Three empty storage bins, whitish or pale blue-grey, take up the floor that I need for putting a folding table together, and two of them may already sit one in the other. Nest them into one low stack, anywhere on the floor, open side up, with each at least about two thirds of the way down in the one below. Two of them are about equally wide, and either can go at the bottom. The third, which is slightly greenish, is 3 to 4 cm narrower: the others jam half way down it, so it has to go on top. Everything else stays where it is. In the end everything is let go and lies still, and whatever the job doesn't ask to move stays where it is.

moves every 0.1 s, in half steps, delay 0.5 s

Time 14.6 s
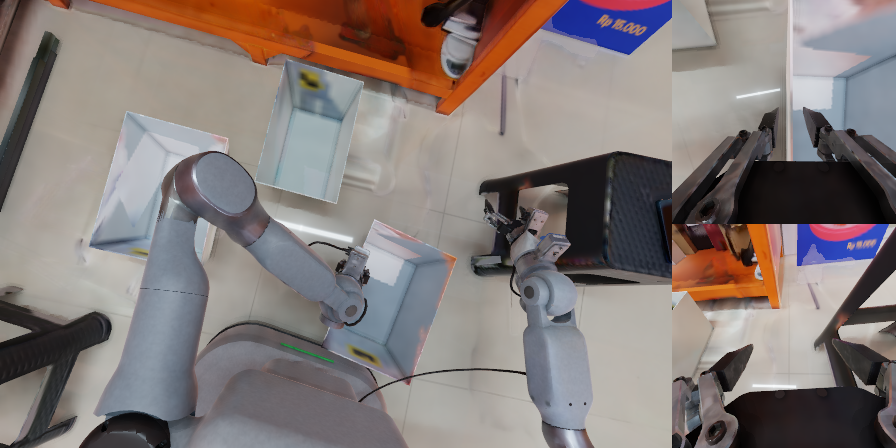C582 R635716288511565576599503483102e624657141 L539753243526594522591484461027e460632275

hold
hold
hold
hold
hold
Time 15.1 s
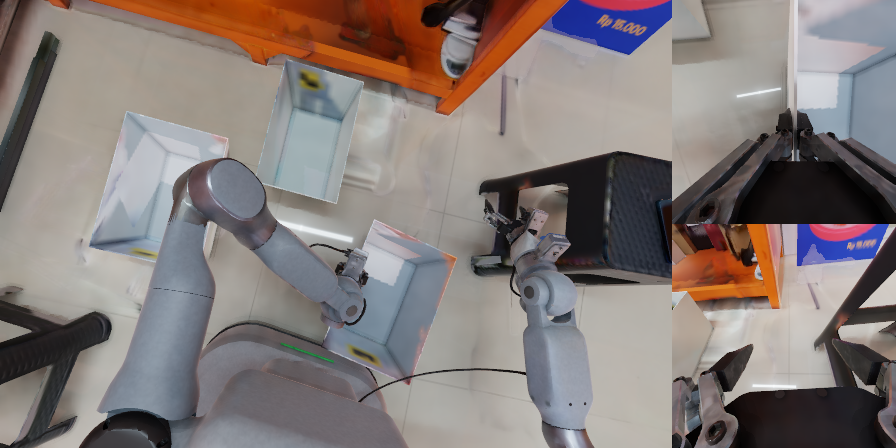C582 R635716288511565576599503483102e624657141 L539756243525594522591485462003e461633274

hold
L503480501
L502458499
L501424504499500496497
L508402503498500494497
L497392520
L488390535
L481390544500500496497
L482390548e411450497
L482392546501500497497e406464492
L481392544
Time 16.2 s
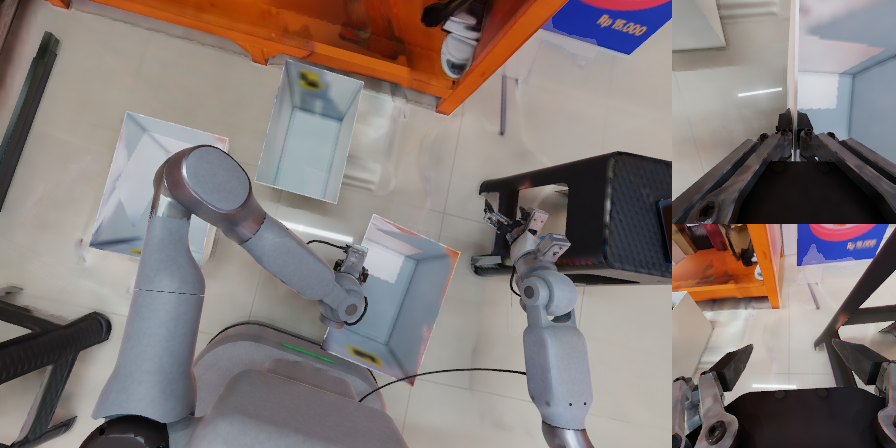C582 R635716288511565576599503483102e624657141 L536741246524594522592485464003e454624276

L485390545
L483390550502500495497e420470478
L483398550e427488477
L487408542
L493426531501500497497
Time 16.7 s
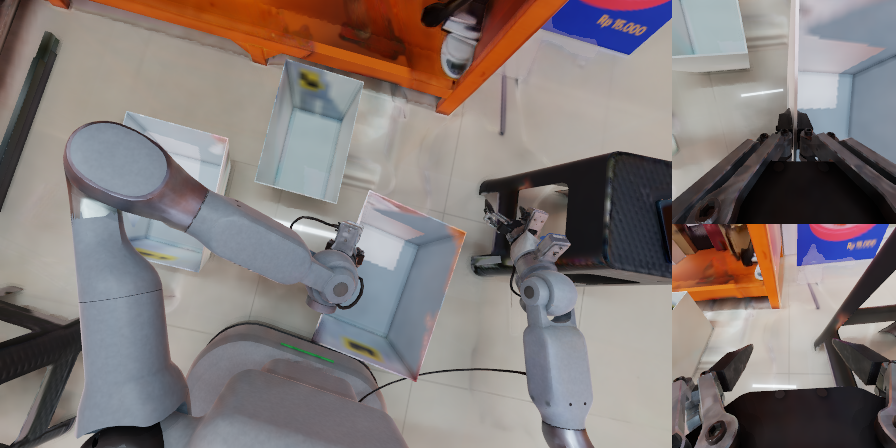C582 R635716288511565576599503483102e624657141 L528716259523595522593485465003e433610275

L495440526
L501466514e483510496
L505482507e491518499
L508494499
L506494498
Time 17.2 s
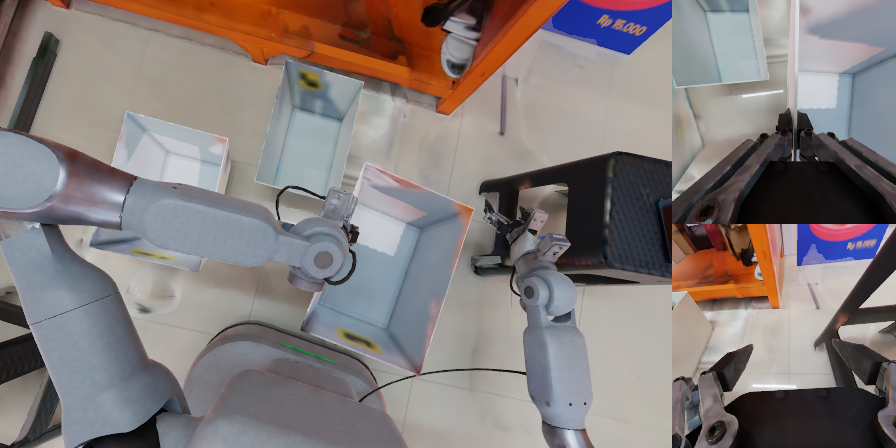C582 R635716288511565576599503483102e624657141 L522695269524594522593484466003e418604271

L506492498
L506492498
L504496499
hold
hold
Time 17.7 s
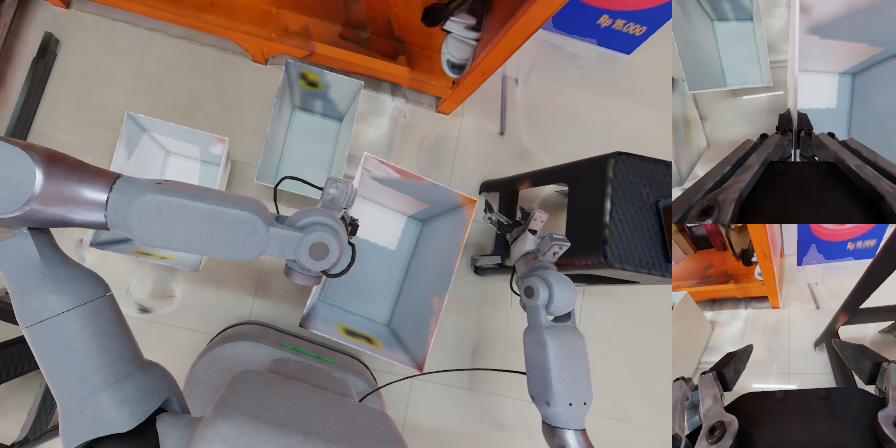C582 R635716288511565576599503483102e624657141 L521691272524594523593484466003e415604270

L485498510
L466498522
L443500542502496499497
L428502552
L412502561e409520444
L403502564499496498497e410520437
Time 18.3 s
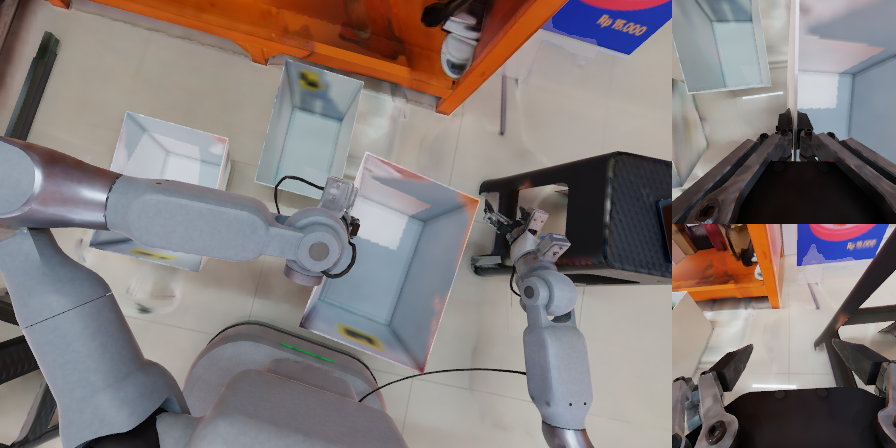C582 R635716288511565576599503483102e624657141 L521690272525594522592484465003e411605268

L401502571499492498497
L401502571498494501497
L401502571500496500497
L400502572499494498497
L396502569499492498497
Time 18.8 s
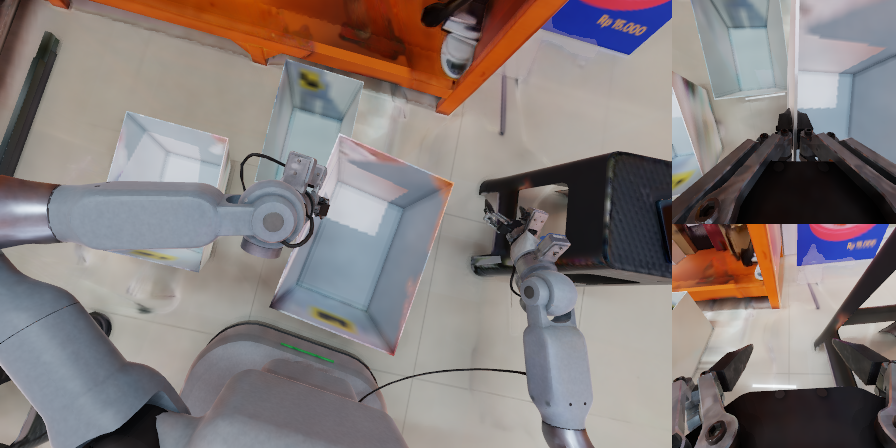C582 R635716288511565576599503483102e624657141 L502690285525594524593484466003e395607257

L395502567500494500497
L393502562500494500497e480416456
L389500557498494501497
L369498554498494501497e521324461
L330498561501490502497e522338453
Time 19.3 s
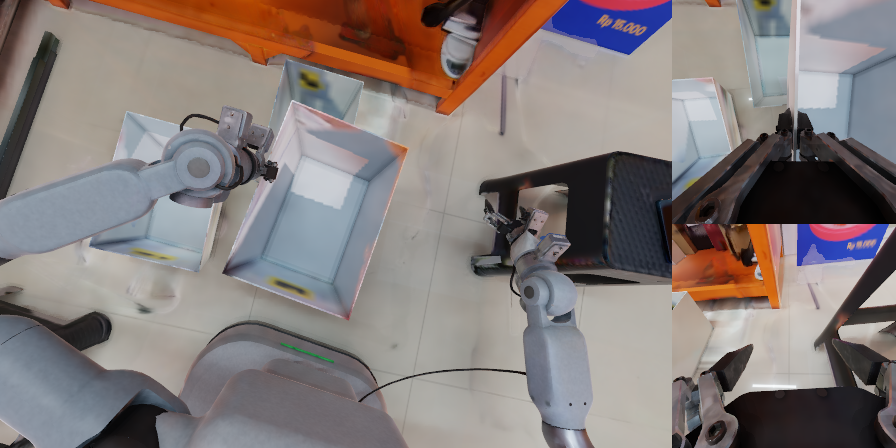C582 R635716288511565576599503483102e624657141 L477691302525594524594483469003e380607243

L299494563501486504497e518360443
L288494556501486504497e515392445
L302496538501486504497e508432454
L338500521499488503497
L372502503497494499497
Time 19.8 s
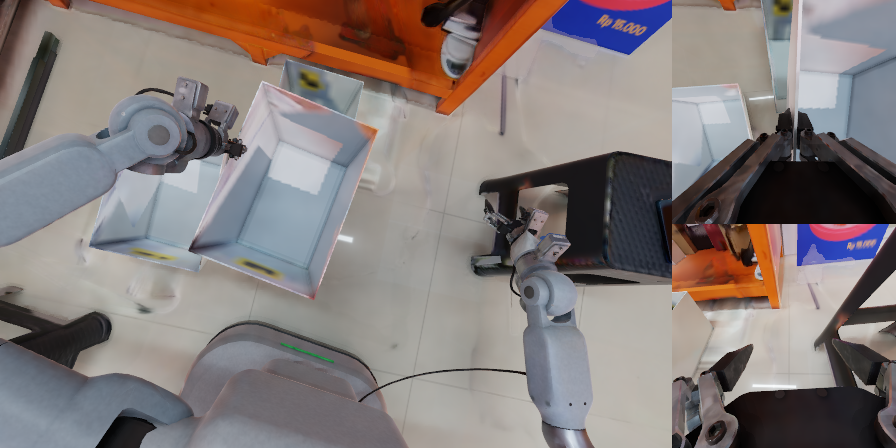C582 R635716288511565576599503483102e624657141 L460692312527594523593481468004e378592235

L375502500499494498497e497484477
L367502497501492502497e504478483
L365500496501492502497
L368500492501494502497
L370500493500494500497e509490505
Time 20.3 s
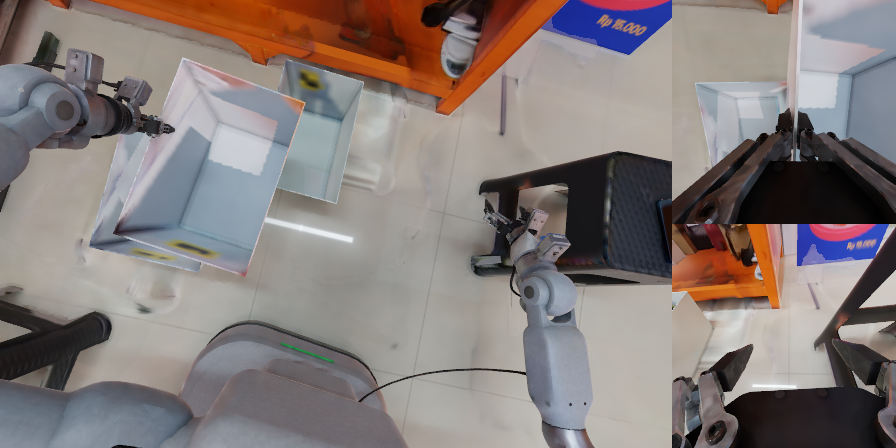C582 R635716288511565576599503483102e624657141 L420692320524594524595482474004e380575226

L381500493500494500497e516488518
L387502493499494503496
L411504492498494505497
L435502493e515494522
L466498496e517490521
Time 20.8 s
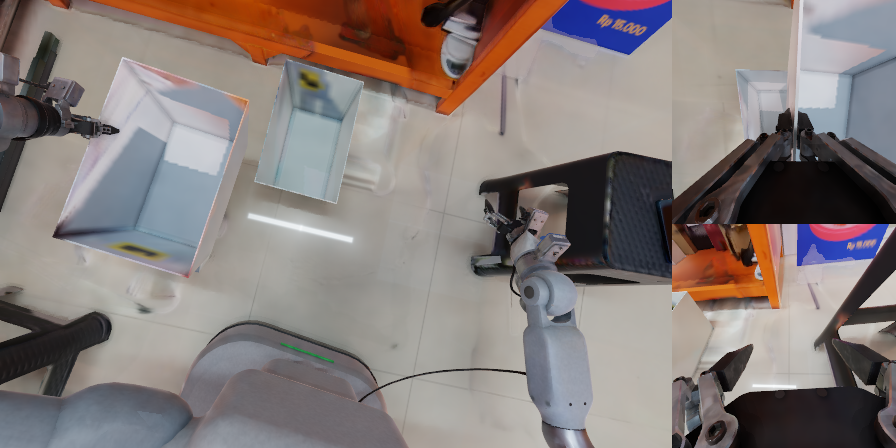C582 R635716288511565576599503483102e624657141 L390692318525593526595481476004e379574223

L481500495
L490500497
L495498498
L495498498
L496498500
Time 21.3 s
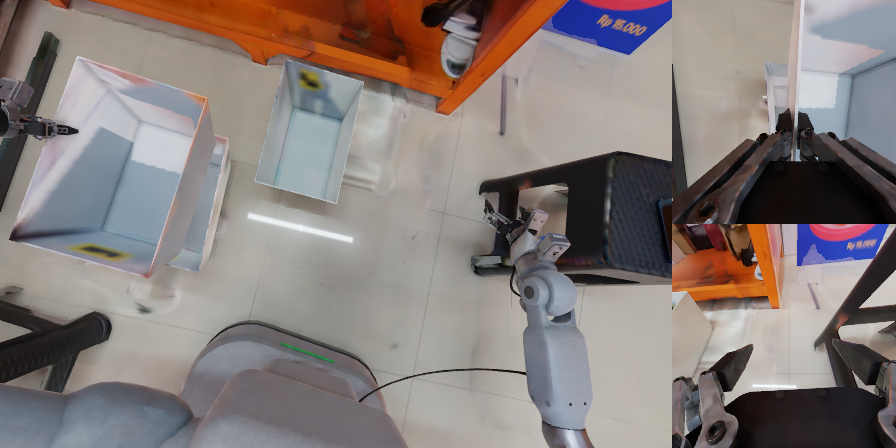C582 R635716288511565576599503483102e624657141 L372692317523594527596483478004e381573226

L496498500
hold
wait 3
L502522499499498498496
L502544499
L504572499497496499496
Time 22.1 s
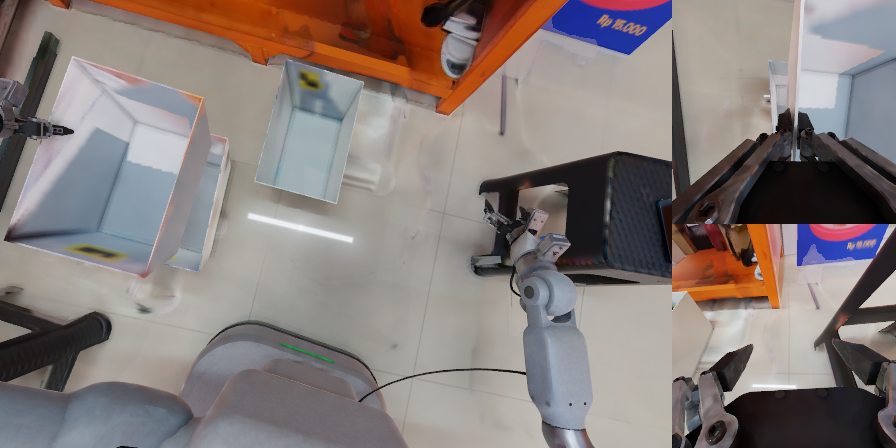C582 R635716288511565576599503483102e624657141 L371692317522594526596483479004e382573227

L506586498e495542532
L506590500e496550534
L502594499
L499596498
L500594500
L501592504
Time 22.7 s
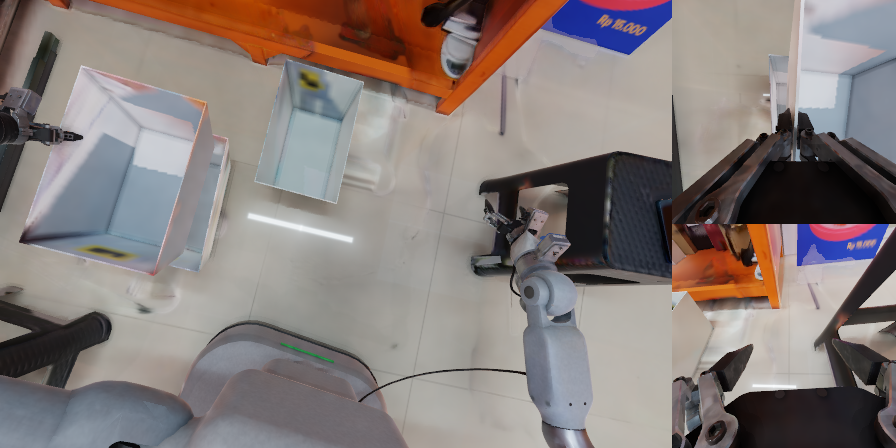C582 R635716288511565576599503483102e624657141 L371705317522594526597482482004e379580229

L501592504
L501580502
L498570501e517542538
L497556499
L499544496
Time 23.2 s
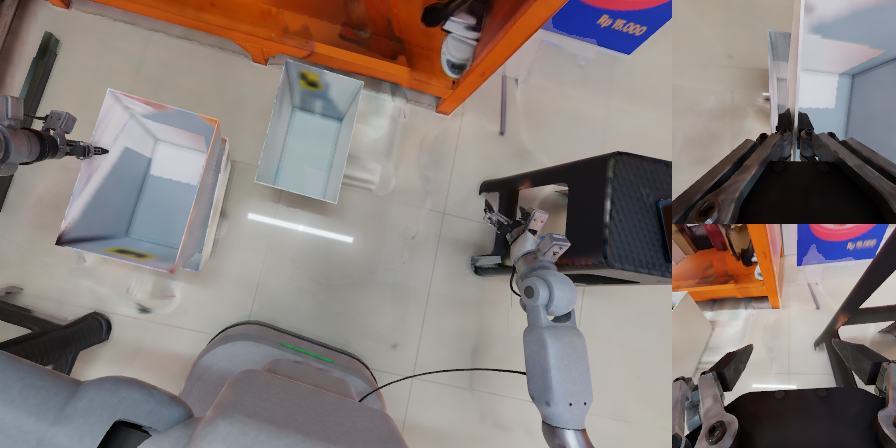C582 R635716288511565576599503483102e624657141 L372729317522594525597482481004e377595235

L499536498
L499534498
L501520497
L501506497
L500500500499500498514
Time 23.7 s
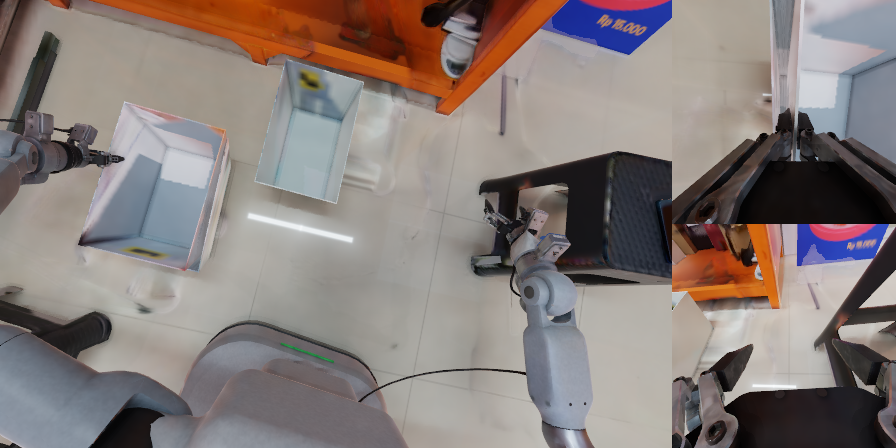C582 R635716288511565576599503483102e624657141 L372745317522594526597482482004e379607241

L500500500499500498510
L497502499500500500506
L492506490
L494506490
L493504492
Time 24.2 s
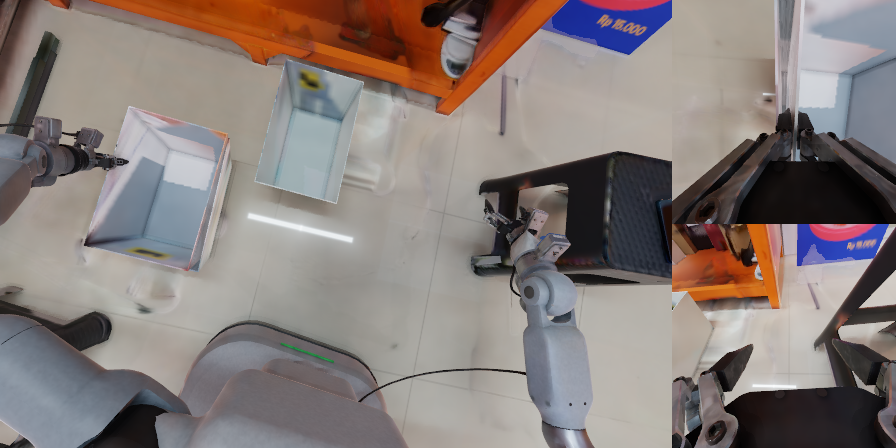C582 R635716288511565576599503483102e624657141 L372748317523594525597481482006e381609244

L494502496
L494502496
L494502496
L494502496
L497502497
